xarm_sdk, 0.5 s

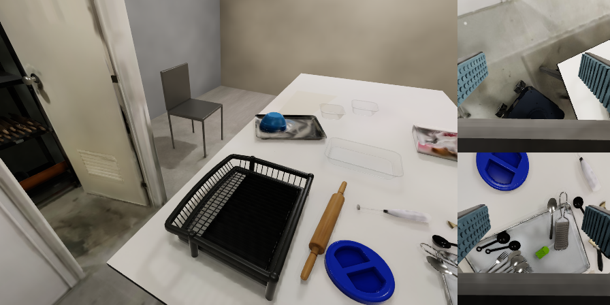R 343 -499 328, 27 1 -96, 62 -77 17, 84. L 357 495 339, 33 2 -94, 61 -77 20, 84. Base. Head 0 34. Camera 102 0 618, 83 0 -56, 0 -100 1
right.set_servo_cartesian([343.1, -499.5, 327.9, 170.1, -12.4, 41.0])
right.set_gripper_position(850)
left.set_servo_cartesian([356.9, 495.5, 338.8, 168.3, -15.3, 41.5])
left.set_gripper_position(850)
base.move(0.0, 0.0, 0.0)
head.move(0.0, 33.7)

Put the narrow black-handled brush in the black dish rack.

right.set_servo_cartesian([343.2, -499.4, 327.9, 170.1, -12.4, 41.0])
left.set_servo_cartesian([357.0, 495.6, 338.8, 168.3, -15.3, 41.5])
base.move(19.3, -5.3, 2.9)
